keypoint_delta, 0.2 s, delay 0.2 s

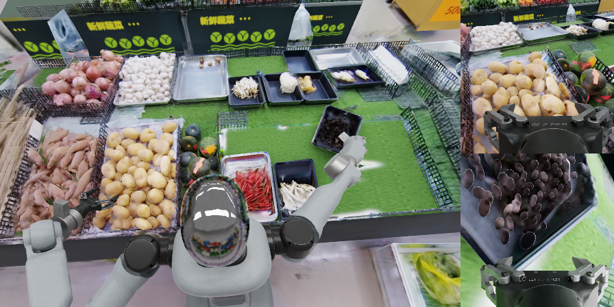R 733 1217 801, 45 74 49, 66 -65 37, 102. L -527 952 405, 23 58 78, 96 -1 -28, 102. Camera 1237, -1 85 53, 100 1 0

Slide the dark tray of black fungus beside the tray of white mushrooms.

R515501472492503489495511497
